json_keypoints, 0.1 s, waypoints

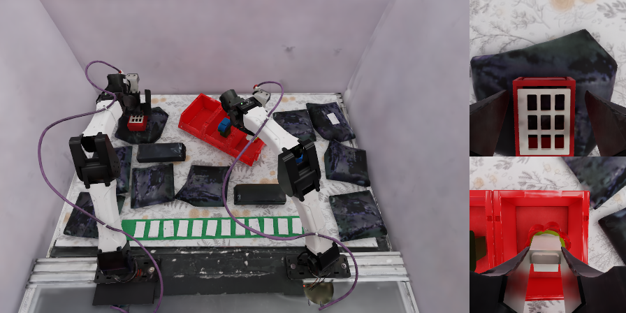R 482 -120 113, 56 -40 -73, -55 -84 4, 31. L 609 351 77, 67 -2 -74, -1 -100 1, 90. Camera -126 -34 912, 52 -1 -85, -2 -100 0
{"right": {"points": [415.4, -71.9, 199.9, 496.4, -98.7, 111.7, 468.2, -141.6, 113.8]}, "left": {"points": [528.6, 352.9, 165.6, 608.2, 295.8, 77.0, 609.9, 406.1, 76.1]}}

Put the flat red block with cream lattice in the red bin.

{"right": {"points": [421.5, -74.4, 164.0, 502.1, -103.8, 77.7, 479.9, -137.8, 78.1]}, "left": {"points": [527.4, 355.1, 154.6, 610.0, 298.4, 68.4, 611.3, 409.1, 67.9]}}
